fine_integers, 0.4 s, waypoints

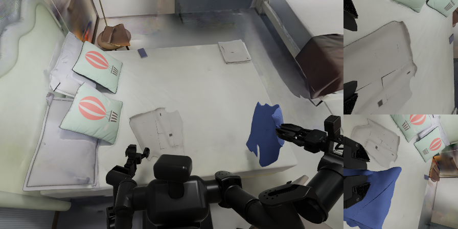R 220 -493 658, 70 46 -55, 52 -85 -4, 11. L 366 223 201, 79 -12 -60, -15 -99 1, 82. Camera -92 15 1394, 51 -3 -86, -8 -100 -2
22015,-49257,65782,-24484,-6615,-12908,1065,36649,22297,20137,27386,-2024,13681,8240

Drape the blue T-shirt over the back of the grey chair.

21494,-49572,66047,-24619,-6233,-12899,0,36649,22297,20138,27386,-2024,13681,8240
